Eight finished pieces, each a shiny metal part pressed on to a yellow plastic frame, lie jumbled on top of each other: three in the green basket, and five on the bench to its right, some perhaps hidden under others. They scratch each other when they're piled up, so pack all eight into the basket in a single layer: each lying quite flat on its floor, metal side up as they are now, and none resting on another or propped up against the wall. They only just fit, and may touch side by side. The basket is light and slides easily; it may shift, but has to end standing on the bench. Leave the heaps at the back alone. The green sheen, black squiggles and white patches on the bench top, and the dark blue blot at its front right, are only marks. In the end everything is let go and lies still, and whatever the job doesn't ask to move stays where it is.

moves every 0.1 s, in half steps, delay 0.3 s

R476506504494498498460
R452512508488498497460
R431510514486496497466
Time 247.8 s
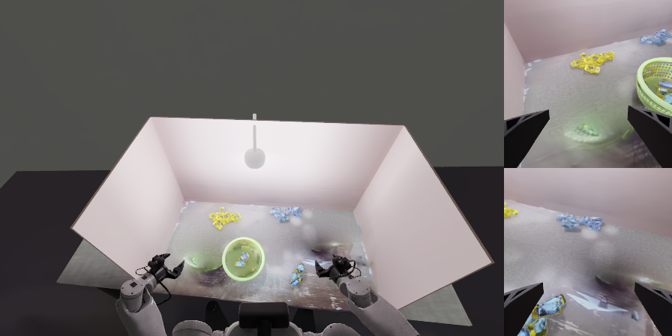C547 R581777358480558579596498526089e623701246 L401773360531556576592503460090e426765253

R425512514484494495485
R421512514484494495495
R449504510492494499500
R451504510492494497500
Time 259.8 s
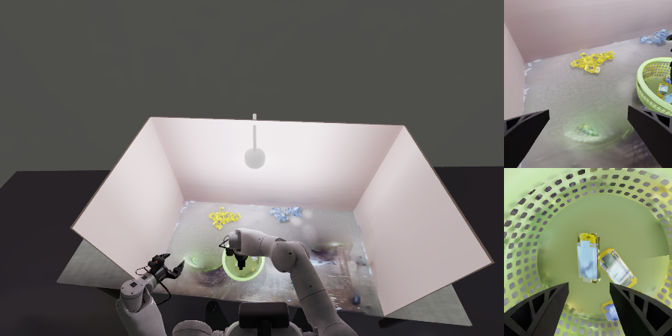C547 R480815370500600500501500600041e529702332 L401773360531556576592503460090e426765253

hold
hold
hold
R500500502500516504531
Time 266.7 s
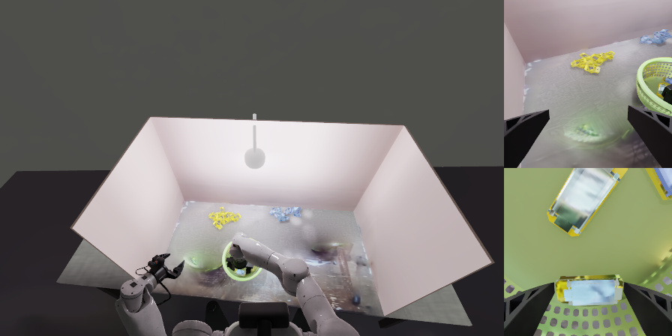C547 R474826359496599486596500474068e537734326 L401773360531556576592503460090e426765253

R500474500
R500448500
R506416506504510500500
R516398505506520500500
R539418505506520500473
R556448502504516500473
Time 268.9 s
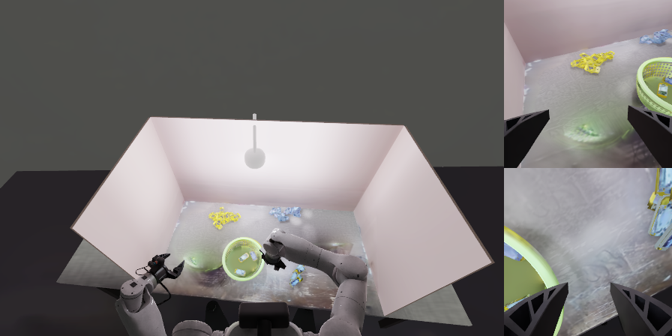C547 R518803358496600495577500436042e588725323 L401773360531556576592503460090e426765253

R578506500504518498500
R550502498502512498500
R550508498502512498500
R556514498502512498500
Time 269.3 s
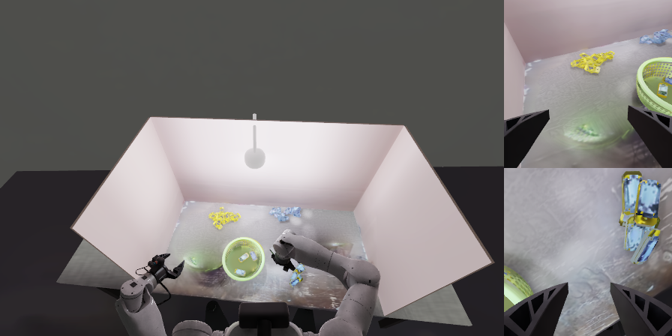C547 R528803358497600497572500430042e595724319 L401773360531556576592503460090e426765253

R564516499502514498500
R550512498502512498500
R528508498500506498500
R520508500500504500500
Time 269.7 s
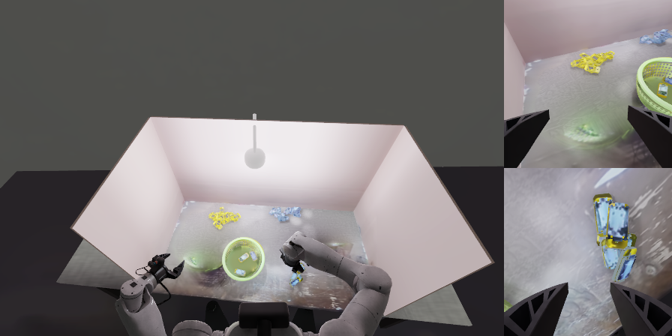C547 R541805358498600498564500423042e603723313 L401773360531556576592503460090e426765253

R524510500502506500500
R528512500502508498500
R520510498
R516508499500504498500
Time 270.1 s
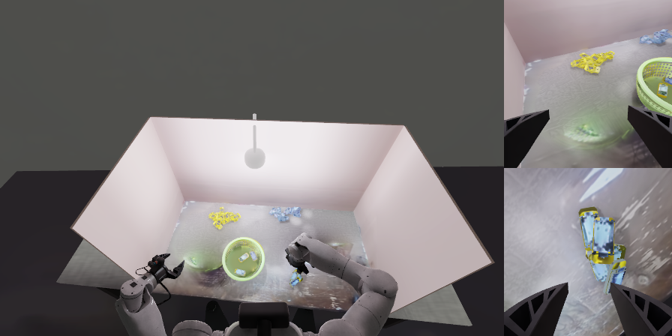C547 R547807358499600499560500420042e606722310 L401773360531556576592503460090e426765253

R516506499
R514506501
R514506499500504500500
R514506499
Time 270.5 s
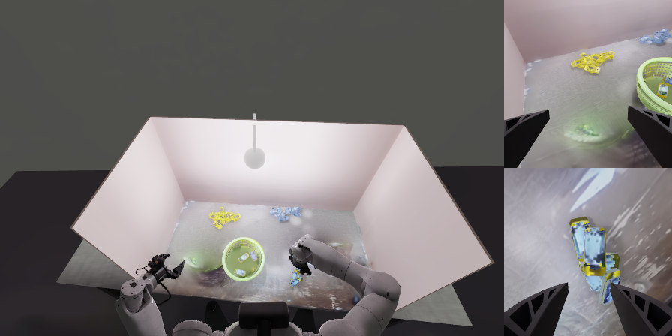C547 R550809358499600500558500418042e608722308 L401773360531556576592503460090e426765253

R512506499
R508504501
R504502500
hold
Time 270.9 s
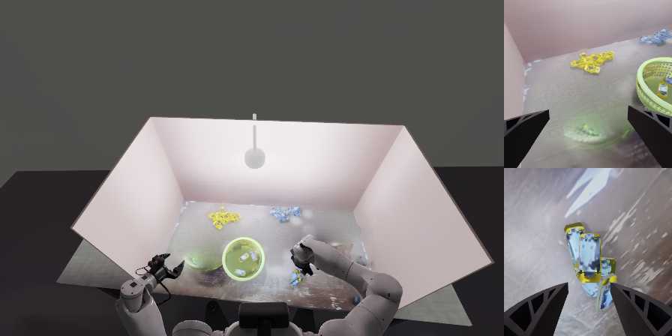C547 R552810358499600500556500417042e609722307 L401773360531556576592503460090e426765253

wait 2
R510508505491502511500
R519514513482502524500
R530518522478504528500
R528520520478504528500
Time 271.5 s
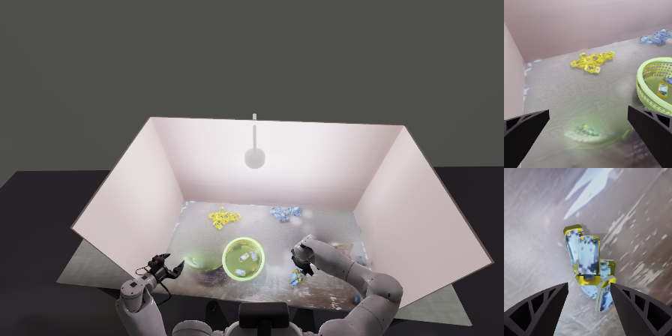C547 R553810357497600498557500418042e609722306 L401773360531556576592503460090e426765253

R519526515480504526500e476544504
R513532511480502524500e464568499
R500532504489502515500
R492528501498504506500
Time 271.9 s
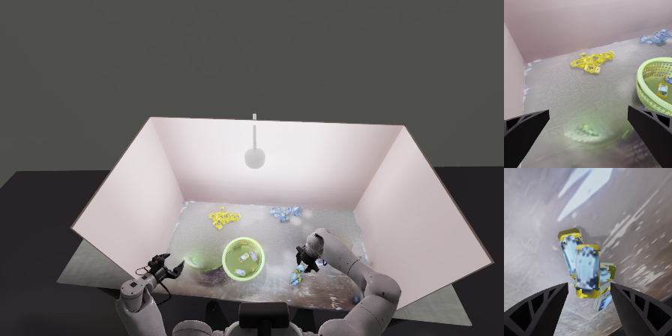C547 R557814360478596482557498418042e607725307 L401773360531556576592503460090e426765253

R494514498500500502472
R498504500500500500472
R498500502500500500485
R500500502500500500488
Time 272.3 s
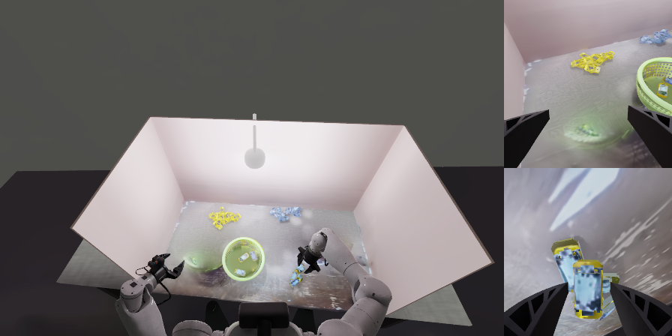C547 R557820360469592476556498417036e603733307 L401773360531556576592503460090e426765253

R500500502500500500488
R500500502500500500488
R500476500
R498454500
R480430506506494494490e511492493
R462416507511486489490e506488502
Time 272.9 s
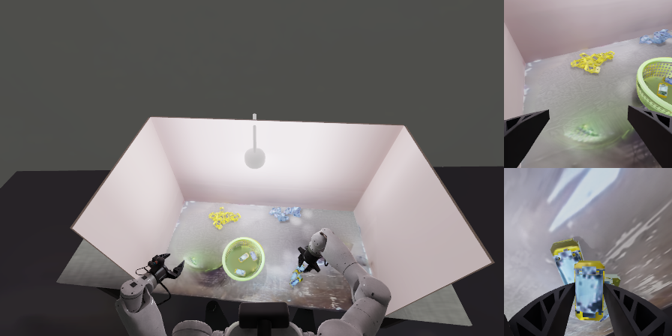C547 R557820360469592476556497417027e603733307 L401773360531556576592503460090e426765253

R436438507511484493490
R432470507509488493490
R430488502507488493490
R428494502507488493490
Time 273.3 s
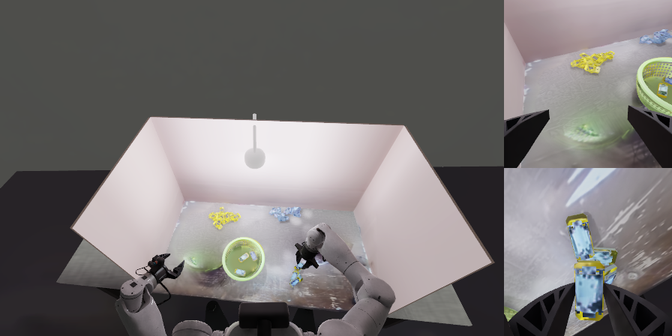C547 R552806361475594478560497420027e604731307 L401773360531556576592503460090e426765253

R426498504507488493490
R424502502507488493490
R426502502507488493490
R424502502507488493490e455490540
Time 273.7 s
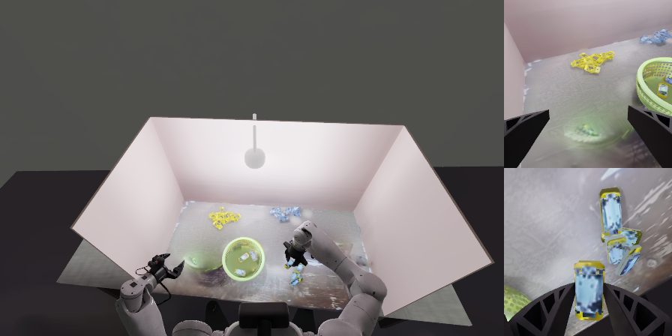C547 R541804362481597482565498424027e600732311 L401773360531556576592503460090e426765253

R426502504507488493490e453484542
R430502506507488491490
R430504504507490491490
R428502504507490493490
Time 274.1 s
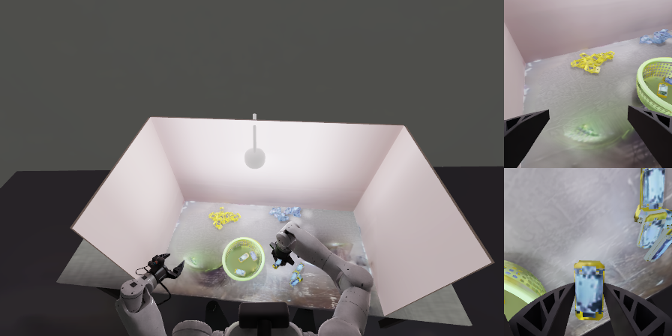C547 R525804363487598486571499429027e591732318 L401773360531556576592503460090e426765253

R428504504507490493490
R434502503507490493490e444480531
R444502502508490495490e454476526
R460502505508492495490
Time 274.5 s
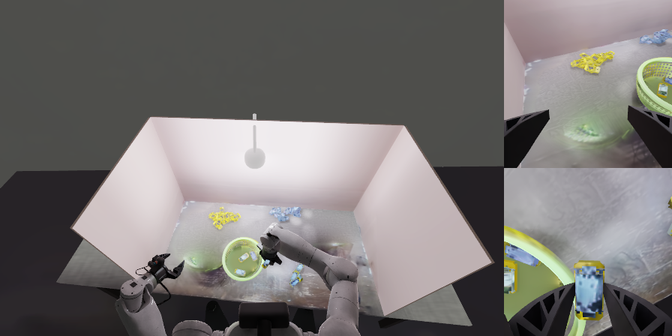C547 R509805364494600492576499435027e578731325 L401773360531556576592503460090e426765253

R480504502
R480502502
R480500504502498498490
R476500502504496498490e477484512
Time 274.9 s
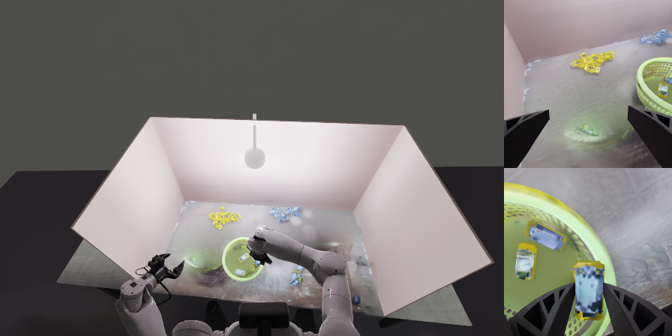C547 R499805365497600497580500440027e569729329 L401773360531556576592503460090e426765253

R482502501e481484510
R490502503502498496490
R490502501
R488500501
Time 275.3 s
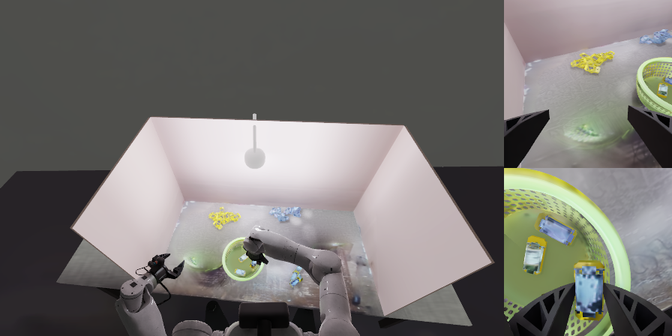C547 R495805365498600498581500441027e565728331 L401773360531556576592503460090e426765253

R490500501502498500490
R490500501
R492500501
hold
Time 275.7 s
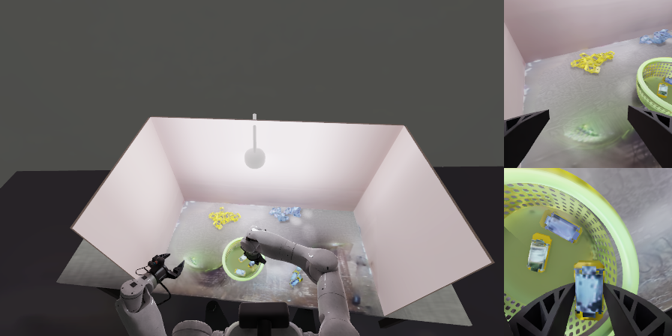C547 R492806366499600499582500442027e562727331 L401773360531556576592503460090e426765253

hold
hold
hold
R500520500502500498490
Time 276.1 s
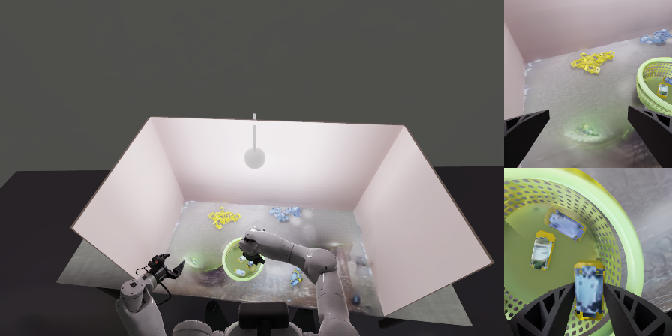C547 R491806366499600499582500443027e561727331 L401773360531556576592503460090e426765253

R500538500
R502560496
R502570498
R502546496
R500536496
R498542500
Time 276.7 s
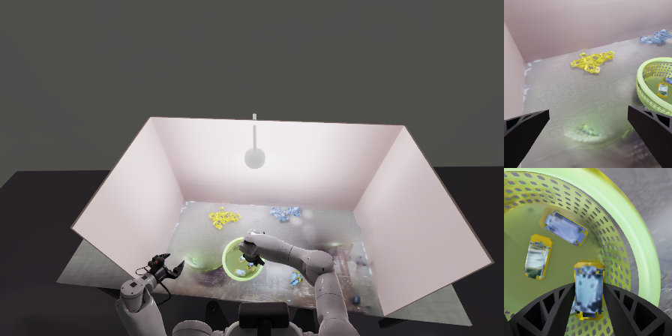C547 R491812366500600501582501443027e560729331 L401773360531556576592503460090e426765253

R502540494
R502526496
R500514500
R500510500
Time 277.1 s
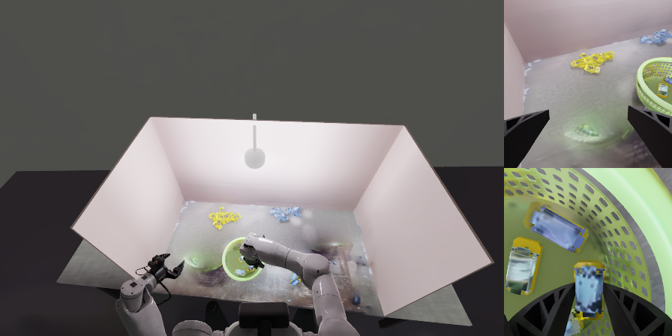C547 R491823366500600500582500443027e556733329 L401773360531556576592503460090e426765253

R500506500500498500514
R500504498500498500507
hold
hold
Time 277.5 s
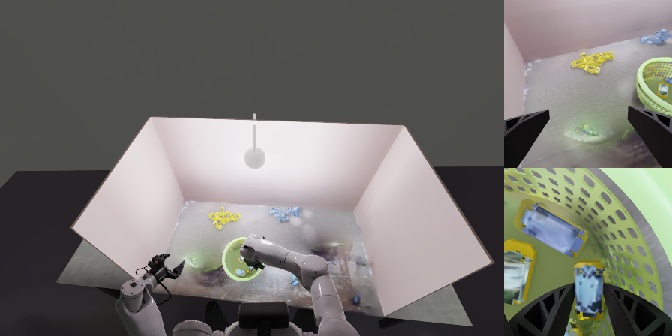C547 R491825366500600500582500443029e555734328 L401773360531556576592503460090e426765253

hold
hold
hold
R500478500
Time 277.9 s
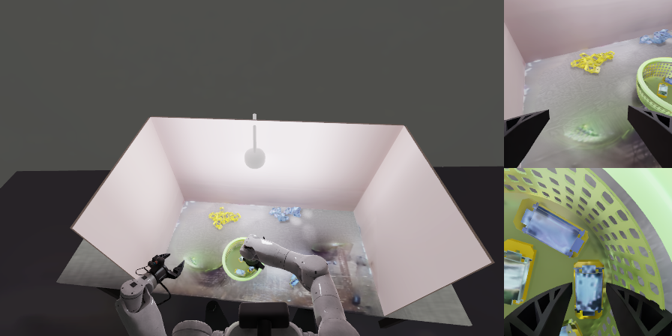C547 R491826366500600501582500443034e555734328 L401773360531556576592503460090e426765253

R500456500
R504424502500508500500
R510406497500514500500
R533412489502516502507
R558428477502518502507
R572460472500516502500
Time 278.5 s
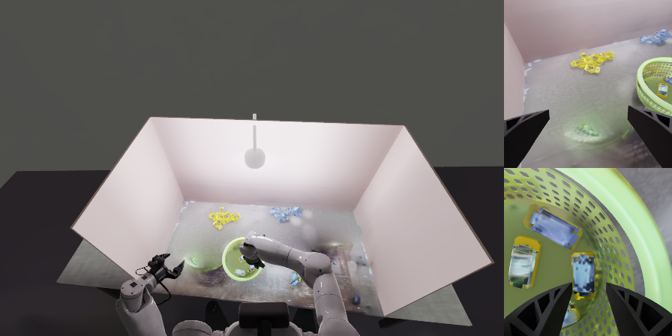C547 R492815365501600500580499440034e560731330 L401773360531556576592503460090e426765253

R568482474500512502500
R566494473498512500500
R564496473500514500500e567482479
R566498473500514500500e566480475
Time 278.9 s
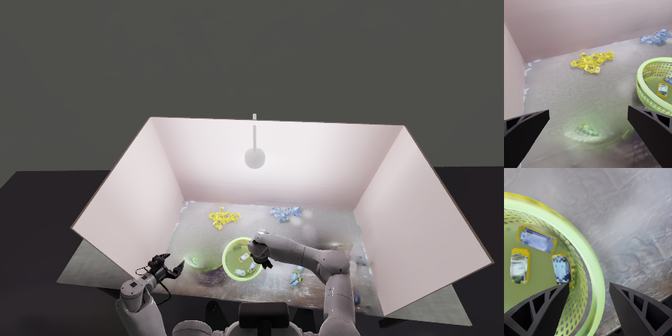C547 R503804361500600501573500432040e575726329 L401773360531556576592503460090e426765253

R568498472500512500500
R566504473500512500500
R568510470500512500500
R566512473500512500500
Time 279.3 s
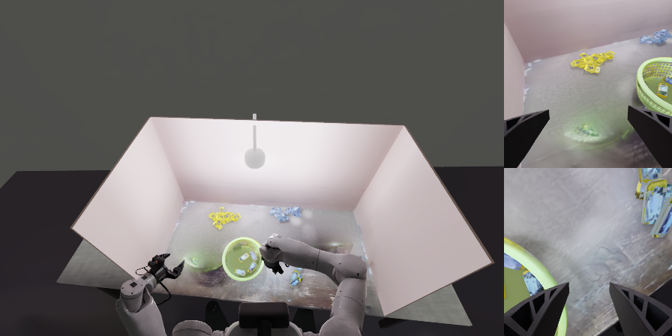C547 R517803356500600500566500425040e588724324 L401773360531556576592503460090e426765253

R564518473498512500500
R556522475500512500500
R548522478500510500500
R537518481498508498500
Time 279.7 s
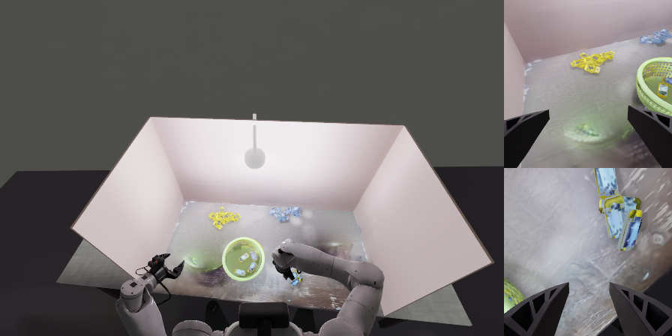C547 R530805350500600501560500420040e599723316 L401773360531556576592503460090e426765253

R521508490
R515508493500504500500
R515510493
R517512491500504500500
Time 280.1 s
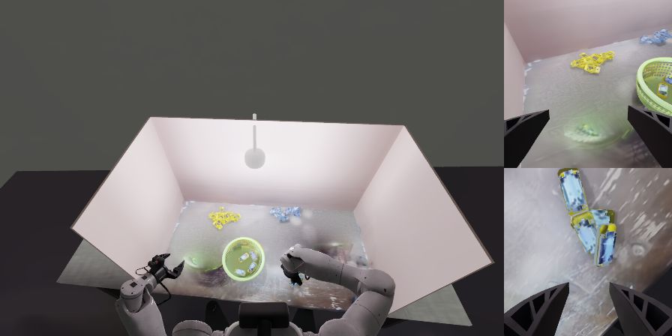C547 R538809347501600500555500416040e606723310 L401773360531556576592503460090e426765253

R513510493
R513508493500504500500
R512506495
R510506495
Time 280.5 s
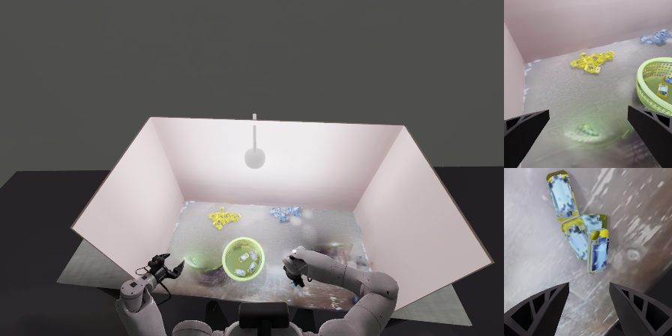C547 R541811346500600500553500415040e607723308 L401773360531556576592503460090e426765253

R508506495500502500500
R508506495e505510488
R508504495e503512488
hold
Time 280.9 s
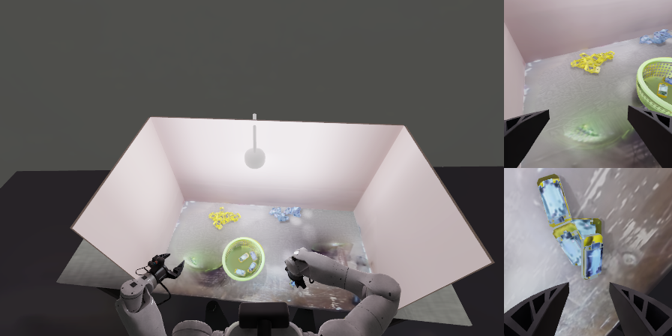C547 R543813345500600500551500414040e609723306 L401773360531556576592503460090e426765253

hold
hold
hold
R502504498514500503500
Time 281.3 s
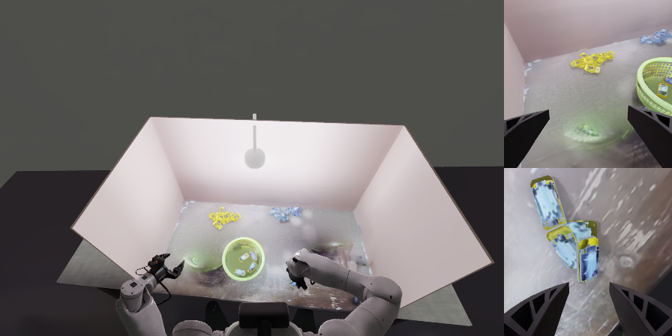C547 R544814344500600500551500414040e609725304 L401773360531556576592503460090e426765253

R504510498530498504500
R507516485532498503500
R507518483532496503500
R507518485532496503500
R507518485532496503500
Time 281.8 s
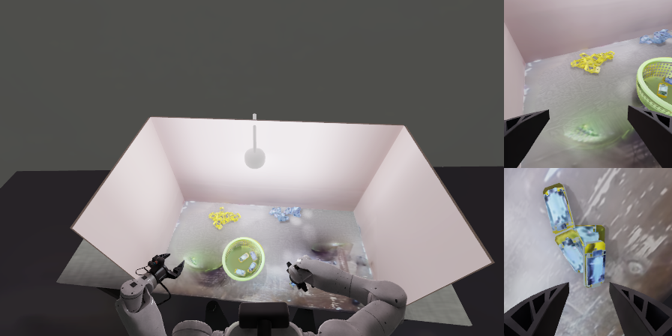C547 R545814345499599513551511415040e612724301 L401773360531556576592503460090e426765253

R507520489532496503500
R507522489532498503500
R506522494530498504500
R504526496526496504500
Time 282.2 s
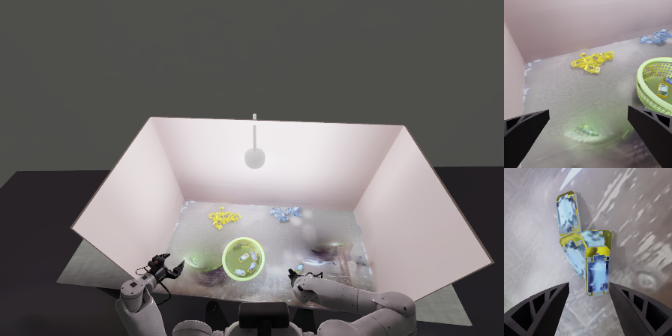C547 R545817345494591541553538424040e616725291 L401773360531556576592503460090e426765253

R506528504514498501500
R504528506
R499514508500502500474
R500506504500502500474
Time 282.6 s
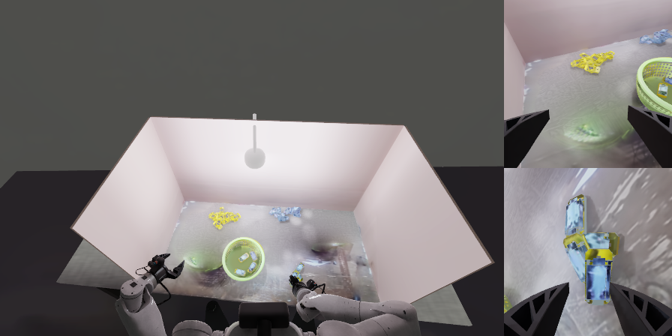C547 R545820345490580559553555435040e617727287 L401773360531556576592503460090e426765253

R500500502500500500485
R502500502500500498488
R502500502500500498488
R500500502500500500488
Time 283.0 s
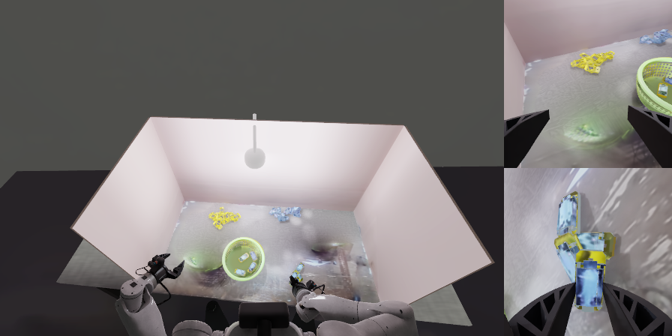C547 R546824345491580560553555435027e616729287 L401773360531556576592503460090e426765253

R500476500
R500450500
R486418505488496499490
R475400510478494498490
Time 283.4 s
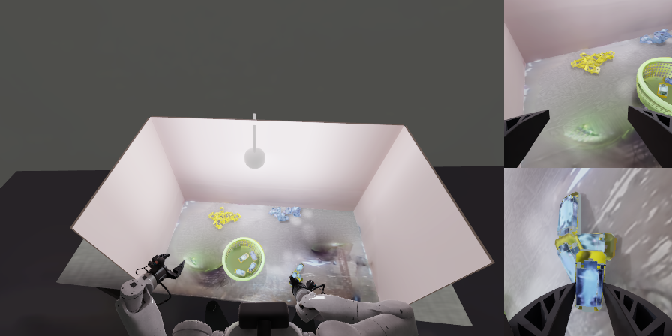C547 R546823346491580559553554435027e617728287 L401773360531556576592503460090e426765253

R452416528484494499490e490494531
R438452531488494499490e472522548
R430472528486494499490
R458482521492496499490
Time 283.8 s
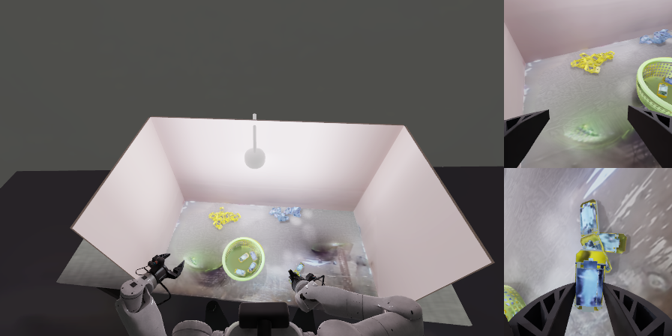C547 R543809346492586549556545431027e618722289 L401773360531556576592503460090e426765253

R454492524492496499490
R444502523486496497490
R426496532488494497490
R454498522492496499490
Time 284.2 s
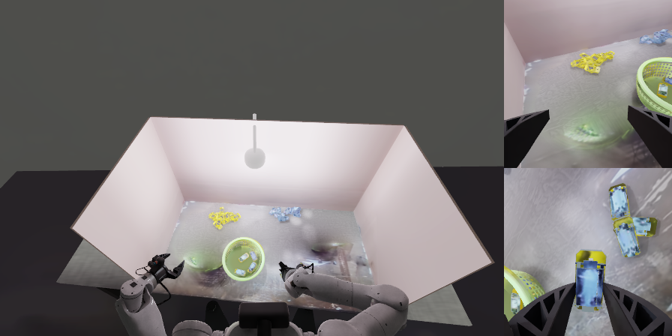C547 R532804350491591541559538429027e612726299 L401773360531556576592503460090e426765253

R452498522490496499490
R444502525486496495490
R426498532488494497490
R453500520492496499490
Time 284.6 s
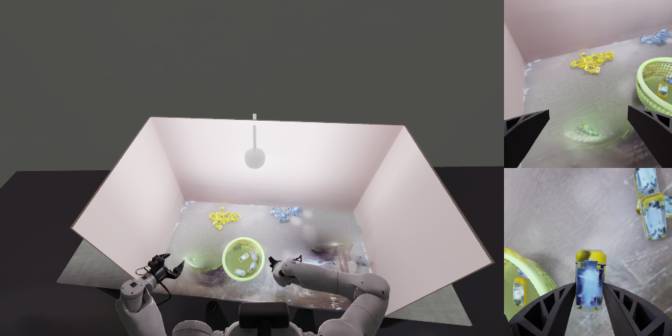C547 R521804354492594532561530427027e602730310 L401773360531556576592503460090e426765253

R455500520490498497490e447486542
R444502523486496495490e430480552
R430498530488494495490
R455502520492498495490
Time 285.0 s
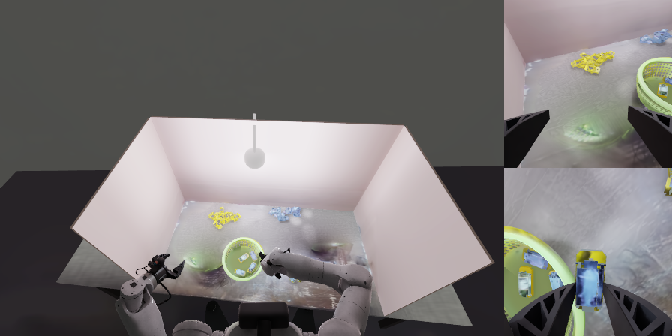C547 R511804358492597525564524427027e591732318 L401773360531556576592503460090e426765253

R455502520490498495490
R448502522488496495490
R442498525490496497490e424482526
R453498518490496497490e433482519
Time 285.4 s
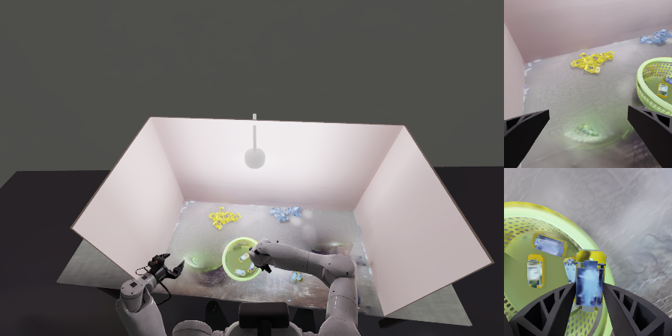C547 R499805362495599514566514427027e576729327 L401773360531556576592503460090e426765253

R477498514496498496490
R481500508496500496490
R479500510494498496490
R477500510
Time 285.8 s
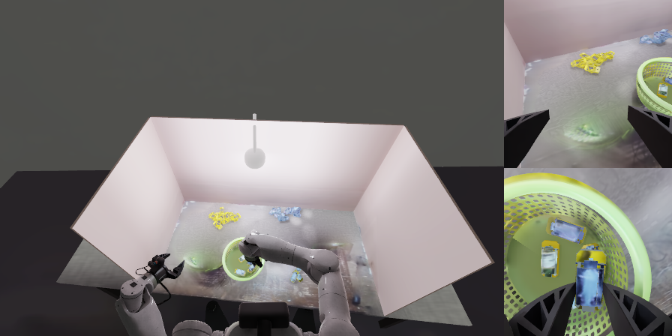C547 R490805366497600507569507428027e564727331 L401773360531556576592503460090e426765253

R483500509496500498490
R486498505
R488498505
R488498505498498498490
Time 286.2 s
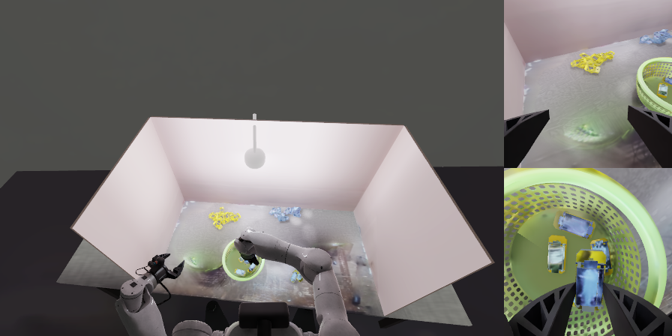C547 R485806368499600503570503428027e556727332 L401773360531556576592503460090e426765253

R490498505
R490498505498500498490
R490498503
R494498502
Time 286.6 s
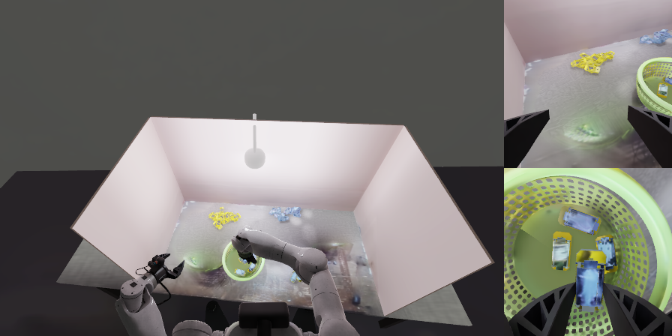C547 R483806369499600502570501428027e552726332 L401773360531556576592503460090e426765253

hold
hold
hold
R500518500498498500490
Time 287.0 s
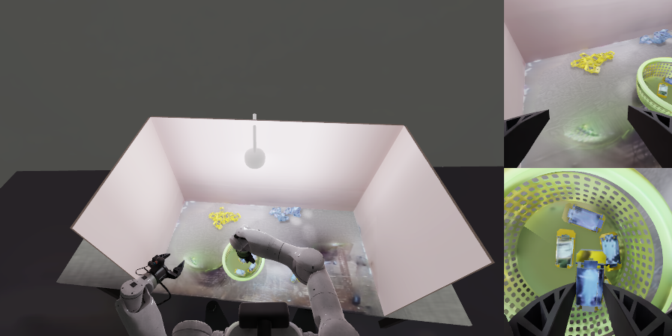C547 R481806369500600501570501428027e550726332 L401773360531556576592503460090e426765253

R498536500
R498558496
R500570496
R502548496
R502538498
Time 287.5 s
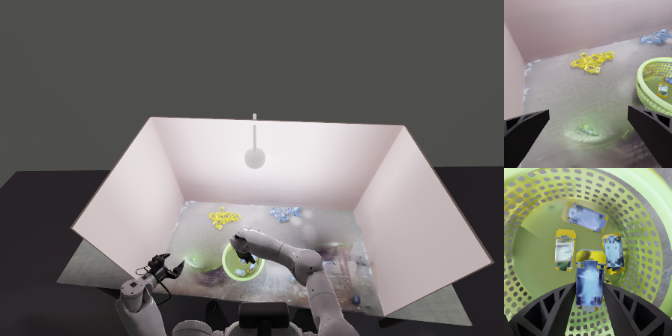C547 R481811370499600500570501429027e548728331 L401773360531556576592503460090e426765253

R498542500
R502542496e483526483
R502528498e487522485
R498516496
